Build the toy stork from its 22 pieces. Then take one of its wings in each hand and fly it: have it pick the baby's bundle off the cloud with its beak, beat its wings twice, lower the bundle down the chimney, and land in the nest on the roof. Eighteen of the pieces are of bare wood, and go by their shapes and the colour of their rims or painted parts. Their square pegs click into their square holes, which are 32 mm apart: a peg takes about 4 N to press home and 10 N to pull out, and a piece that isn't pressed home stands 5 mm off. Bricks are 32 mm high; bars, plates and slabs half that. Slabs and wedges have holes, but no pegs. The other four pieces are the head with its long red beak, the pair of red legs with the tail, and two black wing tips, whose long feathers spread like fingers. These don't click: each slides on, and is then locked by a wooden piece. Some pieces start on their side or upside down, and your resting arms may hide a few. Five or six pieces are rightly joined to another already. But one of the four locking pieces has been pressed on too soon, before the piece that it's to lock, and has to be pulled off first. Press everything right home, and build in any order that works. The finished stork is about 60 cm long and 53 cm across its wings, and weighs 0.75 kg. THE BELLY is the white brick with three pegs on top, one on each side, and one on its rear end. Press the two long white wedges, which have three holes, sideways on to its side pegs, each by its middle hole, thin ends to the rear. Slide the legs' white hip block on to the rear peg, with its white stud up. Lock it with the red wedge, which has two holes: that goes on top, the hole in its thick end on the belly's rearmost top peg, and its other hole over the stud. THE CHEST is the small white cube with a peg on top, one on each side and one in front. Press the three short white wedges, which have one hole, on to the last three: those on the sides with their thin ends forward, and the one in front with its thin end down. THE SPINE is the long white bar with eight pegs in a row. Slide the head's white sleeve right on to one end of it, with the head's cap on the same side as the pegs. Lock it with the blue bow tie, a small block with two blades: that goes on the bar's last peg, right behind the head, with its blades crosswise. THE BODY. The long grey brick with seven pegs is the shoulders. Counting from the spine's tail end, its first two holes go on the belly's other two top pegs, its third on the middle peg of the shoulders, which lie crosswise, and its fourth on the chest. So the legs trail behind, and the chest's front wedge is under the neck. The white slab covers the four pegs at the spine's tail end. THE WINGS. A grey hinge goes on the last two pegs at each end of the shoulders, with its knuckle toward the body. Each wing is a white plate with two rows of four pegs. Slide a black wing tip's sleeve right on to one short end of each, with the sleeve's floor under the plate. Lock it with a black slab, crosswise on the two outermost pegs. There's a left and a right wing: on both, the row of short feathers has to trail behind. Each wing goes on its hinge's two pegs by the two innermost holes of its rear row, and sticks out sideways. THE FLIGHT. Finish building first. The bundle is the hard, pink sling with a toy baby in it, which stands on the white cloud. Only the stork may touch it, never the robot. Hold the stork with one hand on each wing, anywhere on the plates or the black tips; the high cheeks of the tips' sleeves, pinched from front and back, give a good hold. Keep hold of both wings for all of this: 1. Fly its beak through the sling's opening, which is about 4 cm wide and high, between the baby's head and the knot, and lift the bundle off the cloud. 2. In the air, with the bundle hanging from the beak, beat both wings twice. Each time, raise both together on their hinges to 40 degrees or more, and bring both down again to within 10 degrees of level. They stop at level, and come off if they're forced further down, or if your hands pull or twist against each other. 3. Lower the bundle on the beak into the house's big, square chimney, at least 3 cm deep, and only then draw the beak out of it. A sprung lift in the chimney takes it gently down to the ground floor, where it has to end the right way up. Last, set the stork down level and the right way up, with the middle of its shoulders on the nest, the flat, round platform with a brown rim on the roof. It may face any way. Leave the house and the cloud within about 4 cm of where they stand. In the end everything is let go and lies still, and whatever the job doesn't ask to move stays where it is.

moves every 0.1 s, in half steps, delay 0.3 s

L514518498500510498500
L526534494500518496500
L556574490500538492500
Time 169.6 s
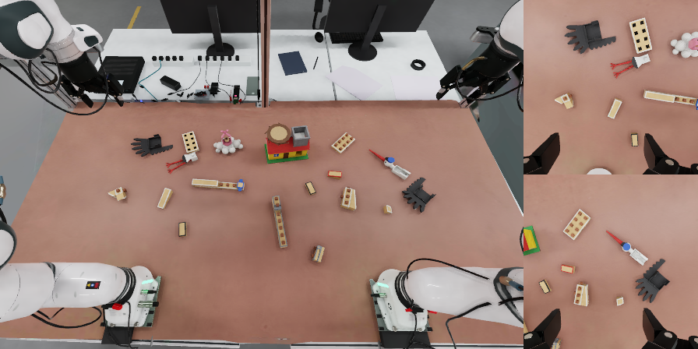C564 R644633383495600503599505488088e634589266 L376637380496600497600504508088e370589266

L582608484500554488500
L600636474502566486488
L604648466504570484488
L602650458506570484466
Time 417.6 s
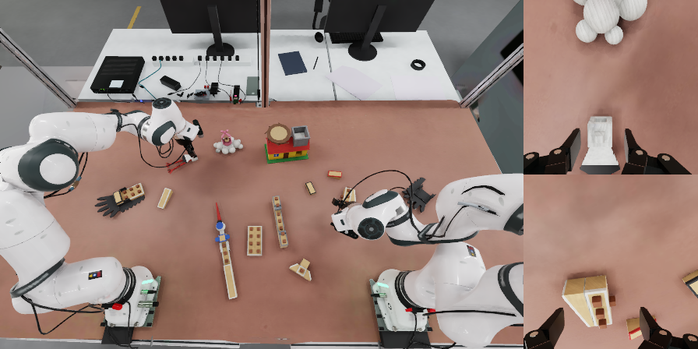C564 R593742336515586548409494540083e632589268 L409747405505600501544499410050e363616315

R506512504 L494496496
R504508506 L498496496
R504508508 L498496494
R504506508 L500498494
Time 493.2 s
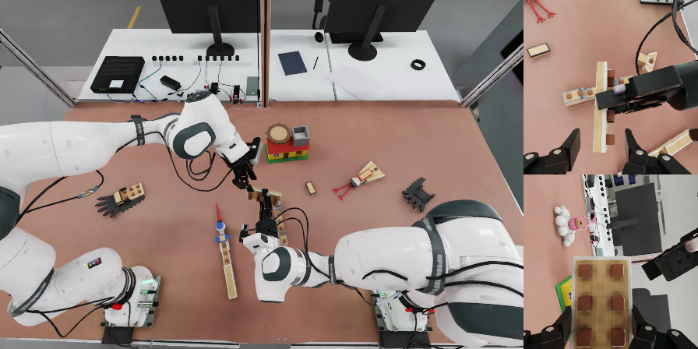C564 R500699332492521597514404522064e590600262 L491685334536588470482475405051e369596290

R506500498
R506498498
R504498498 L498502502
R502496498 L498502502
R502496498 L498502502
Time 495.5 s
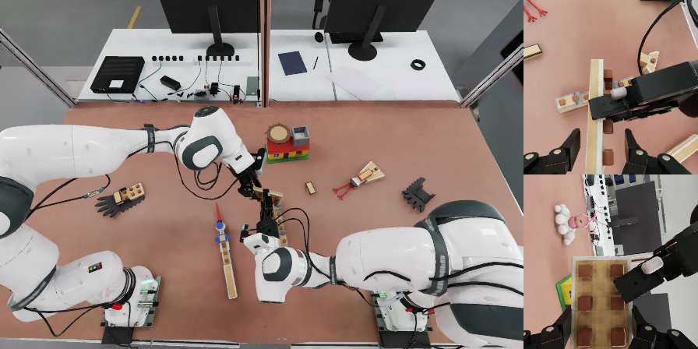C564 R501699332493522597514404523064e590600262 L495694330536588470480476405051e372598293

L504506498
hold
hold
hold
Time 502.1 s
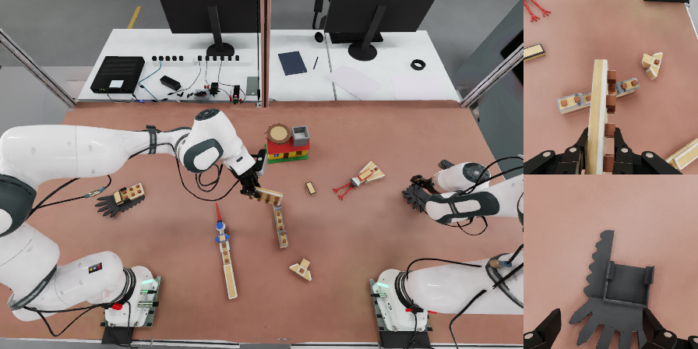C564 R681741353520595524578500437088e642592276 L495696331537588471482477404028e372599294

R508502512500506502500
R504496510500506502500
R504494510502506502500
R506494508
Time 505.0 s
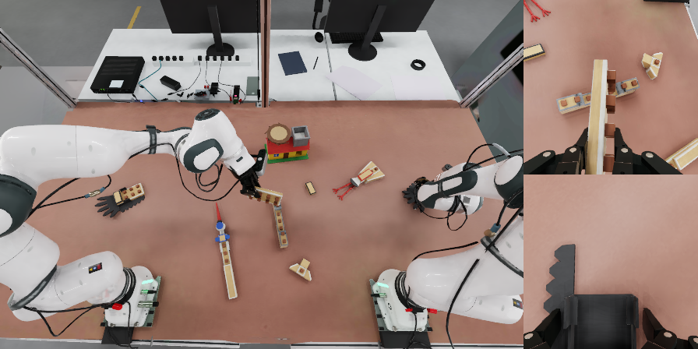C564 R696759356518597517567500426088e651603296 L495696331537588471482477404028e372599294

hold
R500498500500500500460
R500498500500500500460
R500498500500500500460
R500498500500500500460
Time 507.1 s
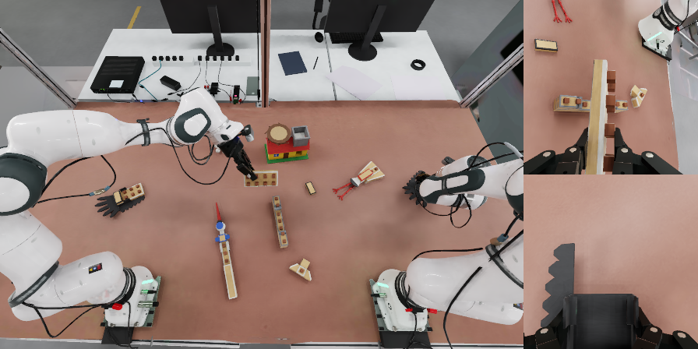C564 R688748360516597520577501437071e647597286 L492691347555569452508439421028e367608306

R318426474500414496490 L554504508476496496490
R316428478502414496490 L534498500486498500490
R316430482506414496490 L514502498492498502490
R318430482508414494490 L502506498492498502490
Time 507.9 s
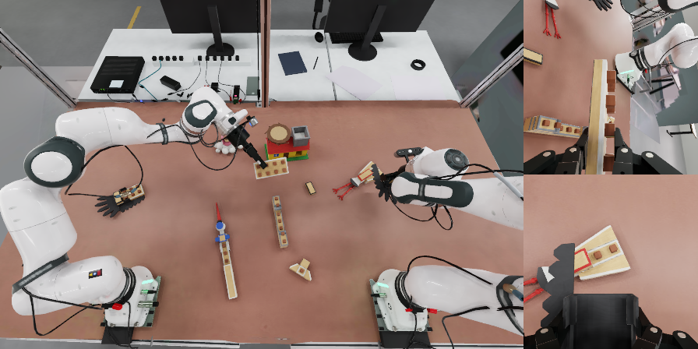C564 R636726361499596530598496518071e631588257 L501691356565546440509416446028e368626323

R326440486516416490490 L500510496
R326440488518416490490 L500506496
R326440494520416488490 L500504496
R324438500524416488490 L500500498
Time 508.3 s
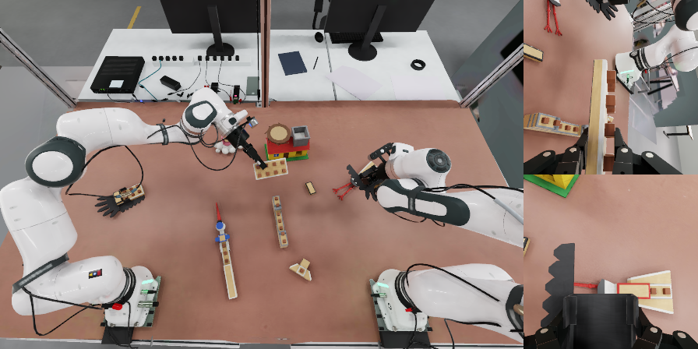C564 R609717361490593535581488557071e632588248 L501692355565545439511415448028e368627323

R324440504528416486490
R322444508530416484490
R322452510532418480490
R318460514532418480490
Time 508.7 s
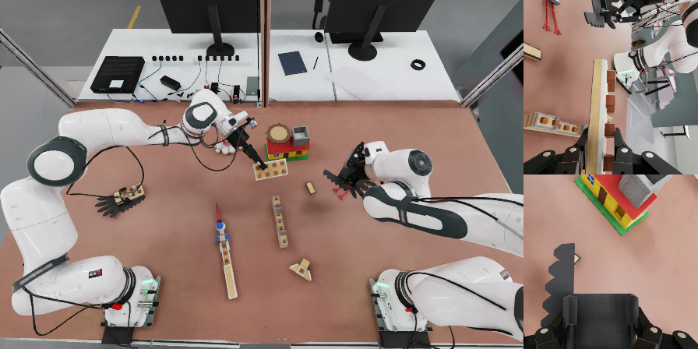C564 R582708360479590538550476583071e634588246 L501693355566544439510414449028e367628324

R322470516532424480490
R326478516530430480490
R352490512524448484490
R376500508516464488490
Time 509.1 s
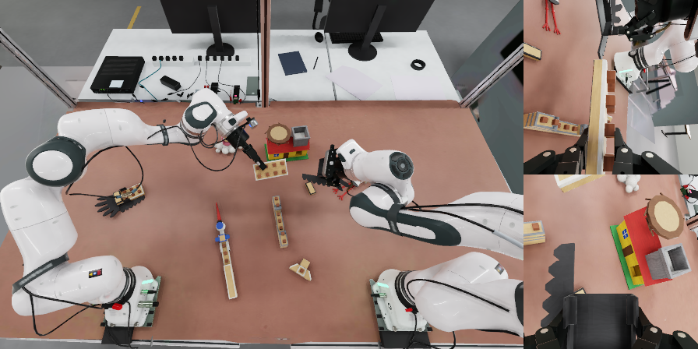C564 R557699359470585543510458590071e632588249 L501692355565545439510415449028e367628324

R412506506508480494490
R440506508504492498490
R466506510
R480504510
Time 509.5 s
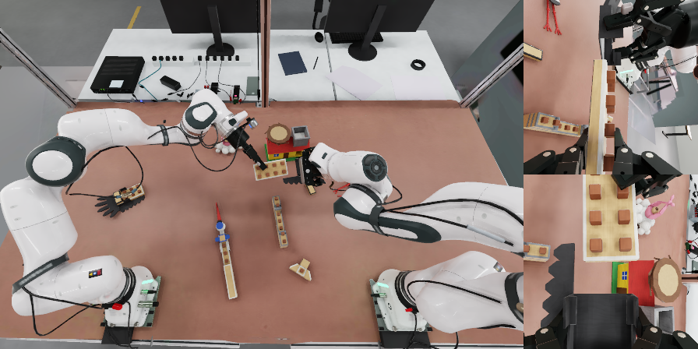C564 R536696359464583544483448584071e626588256 L501693355566545439511415449028e367628324

R488504508
R490504508
R490504506
R490504506
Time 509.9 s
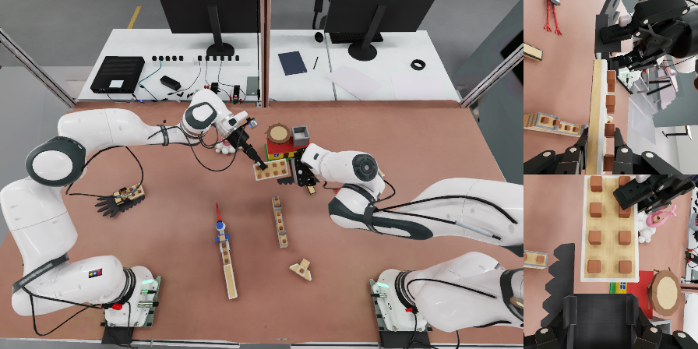C564 R531696359464583543480448583071e623588259 L501693355566545439511415449028e367628324

R490504504
R492504504
R494504504
R498502502
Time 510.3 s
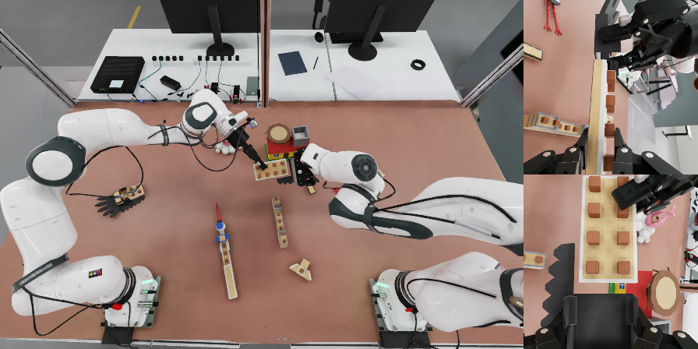C564 R531696360464582544481447583071e623588260 L501693355566545439511415449028e367628324

hold
hold
R502496498
R502498498
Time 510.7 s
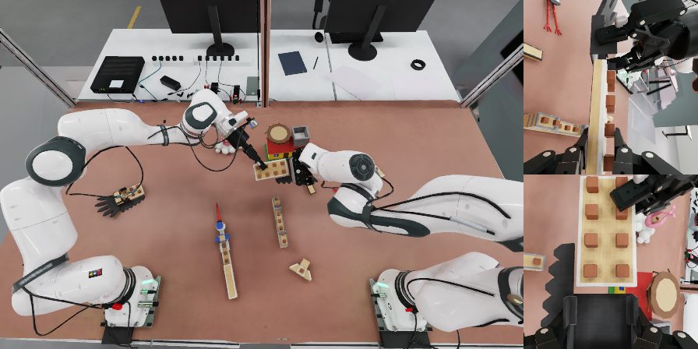C564 R530697360464582544481448583071e622589261 L501693355566545439511415449028e367628324

R502498498
R502498498
R502498498
R502498498
R502498498
R498494500500502498490
R494488502500504496490
R494490502
R498492502
hold
R504500500
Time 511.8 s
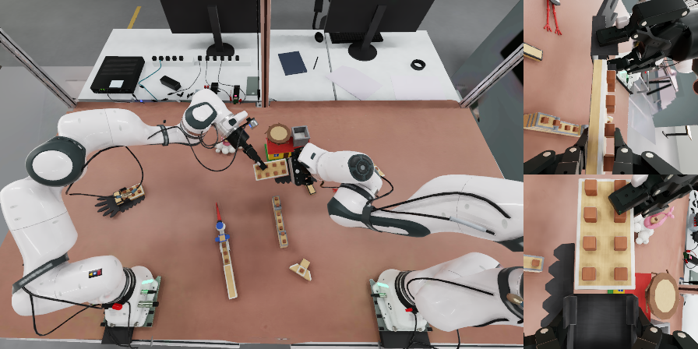C564 R529696360464582544481447583071e622589261 L501693355566545439511415449027e367628324

R504502500
hold
R502500500
hold
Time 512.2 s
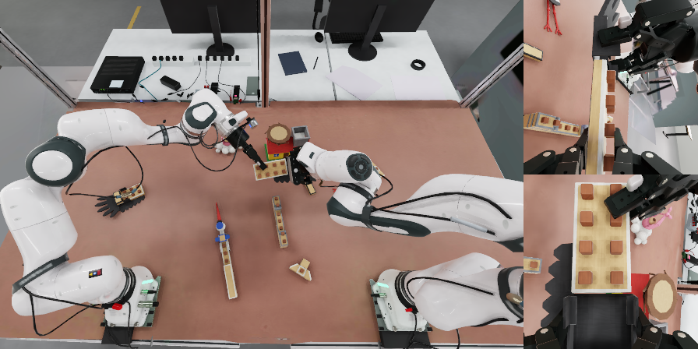C564 R528695361464582545482447583071e622589261 L501692355566545439511415448027e367628324

R498500500
hold
hold
R498500498
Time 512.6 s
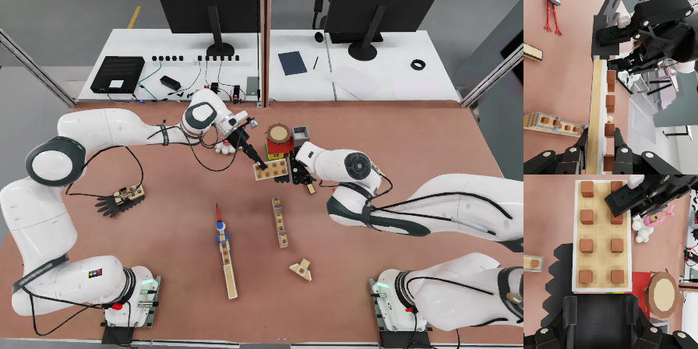C564 R528695361466583544482448583071e622589261 L501692355566545439511415448027e367628324

R498500498
R496500498
R496500500
R494500500
R494500500
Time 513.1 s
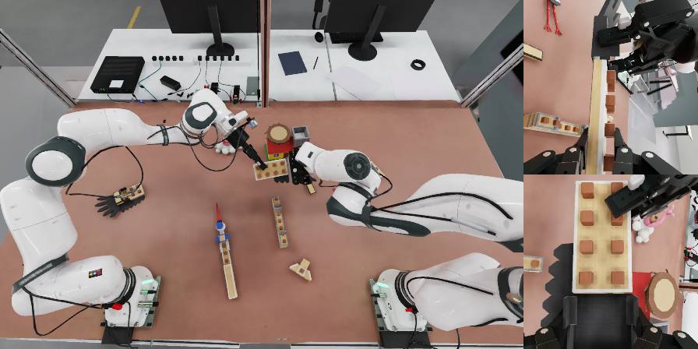C564 R528695361466583544482448583071e622589261 L501692355566545439511415448027e367628324

R492502500
R490502500
R488504500
R484504500
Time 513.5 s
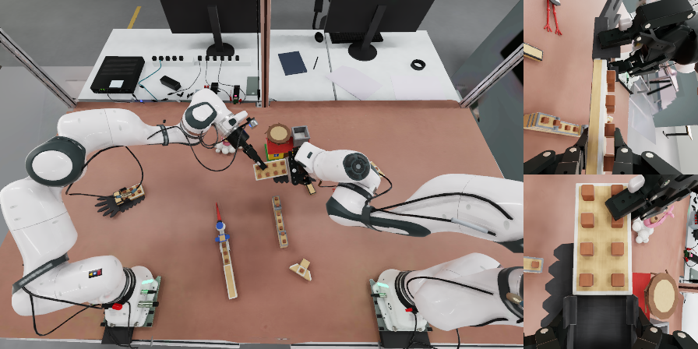C564 R527695360466583544482448583071e622589261 L501692355566545439511415448027e367628324

R480504498
R476504498
R472502498
R466502498
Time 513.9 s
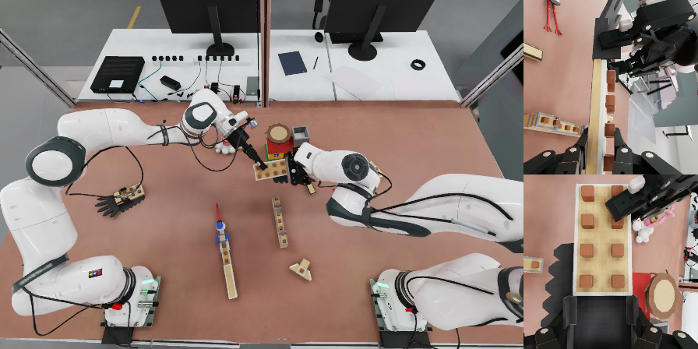C564 R527695360467583545482448583071e622589261 L501693355566545439511415448027e367628324

R460502496
R458502496
R462500496
R468500498
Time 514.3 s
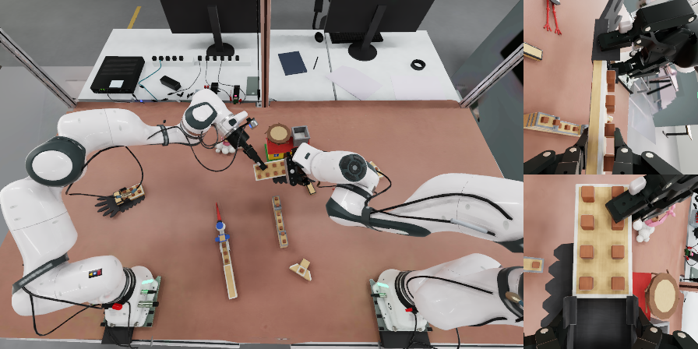C564 R526695360468583545481448583071e621589261 L501693355565545439511415448027e367628324

R476500500
R482500500
R484500500
R484500500
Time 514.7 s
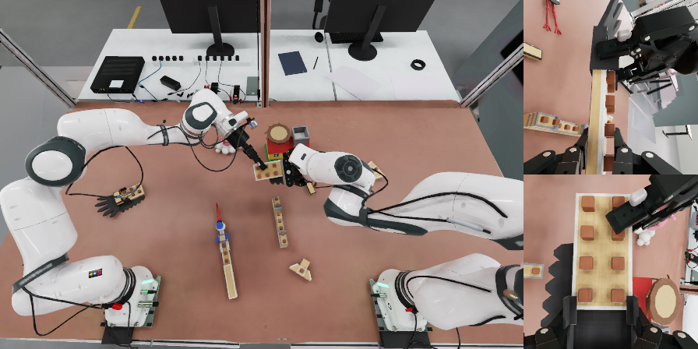C564 R524696359467583545481448583071e620589262 L501692355565545439511415448027e367628324

R484500500
R486500502
R490500502
R494498500
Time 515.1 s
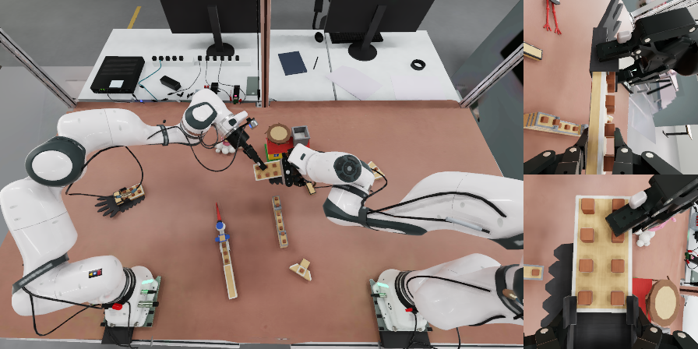C564 R523696359467583545481448583071e620589263 L501692355565545439511415448027e367628324

R496498500
R498498500
R498498500
R498498500
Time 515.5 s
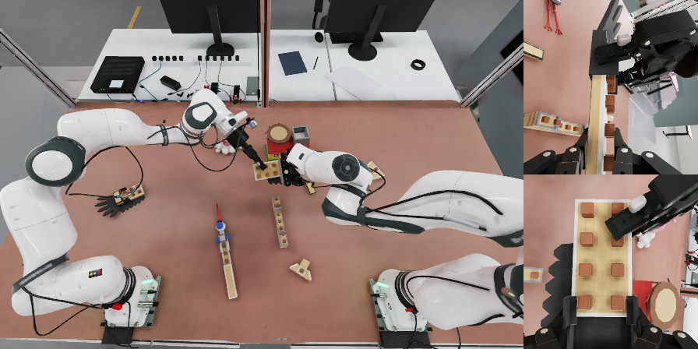C564 R522696359467583544481448584071e619589263 L501693355565545439511415448027e367628324

hold
hold
hold
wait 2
R488500496
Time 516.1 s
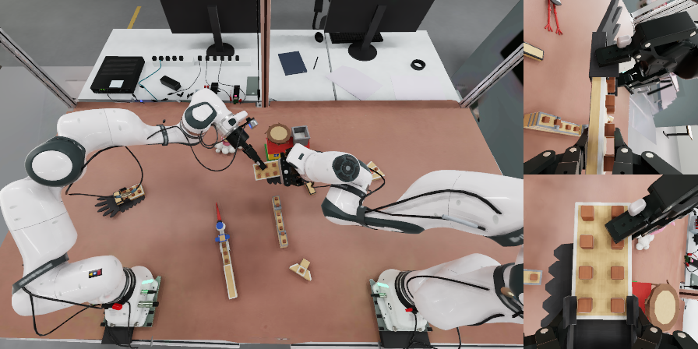C564 R521696359466583544482448583071e619589264 L501693355565545440511415448027e367628324

R472500494500500502490 L502500502
R460500492
R452500492
R450502492500500502490 L502500504
R452502492 L502500504
R460502492498500502490 L504500504500498500490
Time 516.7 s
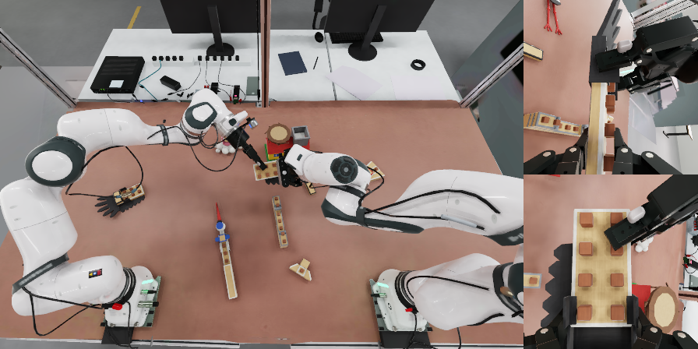C564 R519696359465582545482447583071e619590265 L501693355565545439511415448027e367628324

R470502494 L504500504
R478502494 L506500504
R478500494500500500490 L510498504500496498490
R480498494 L510496504
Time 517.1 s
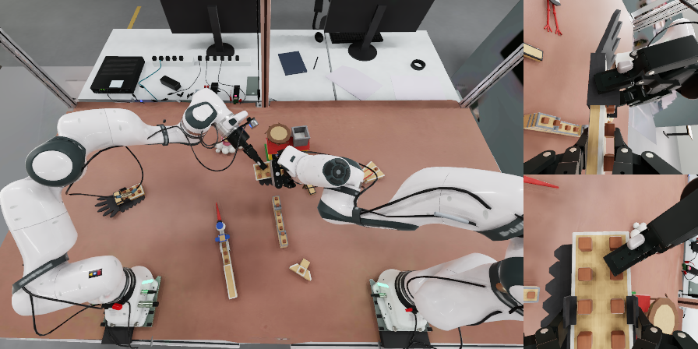C564 R513696358463582545483447583071e617590267 L501692355565545440511415448027e367628324

R480498494 L510496504
R480498494 L510496504
R480496494 L510496504
R486498496 L506498502500498498490
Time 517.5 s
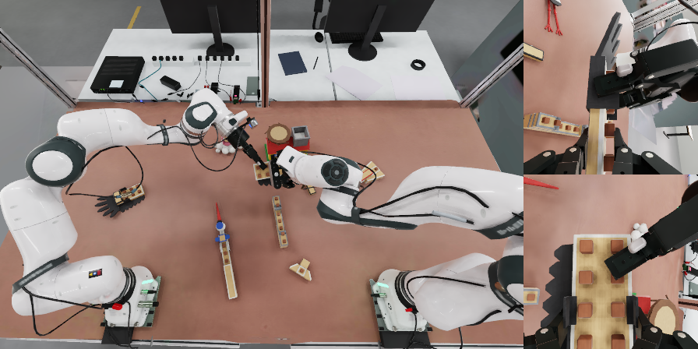C564 R512696358463582545483447583071e616590267 L501693355566545440511415448027e367628324

R492500498 L502500502
R496500500498500498490 L498502500500500500490
hold
hold
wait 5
